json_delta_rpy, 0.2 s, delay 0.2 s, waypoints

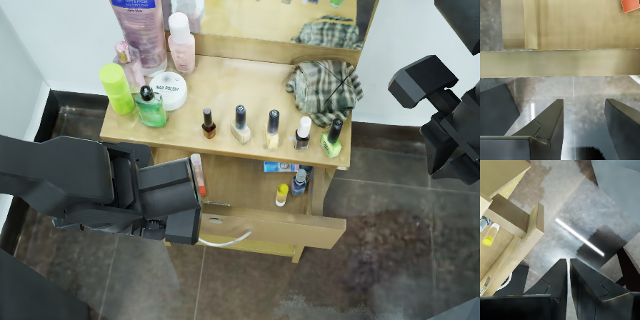R 187 -244 170, -7 10 -99, -77 -64 -1, 2. L 142 113 -7, 25 0 -97, 1 -100 0, 25. Camera -75 -60 684, 43 6 -90, 14 -99 0

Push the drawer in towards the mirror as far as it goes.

{"right": {"position": {"x": -0.4, "y": 0.2, "z": 0.1}, "rotation": {"roll": 0.2, "pitch": 0.5, "yaw": -0.1}, "grip": 0.04}, "left": {"position": {"x": -15.9, "y": 7.4, "z": 41.3}, "rotation": {"roll": 0.7, "pitch": -0.1, "yaw": -0.4}}}
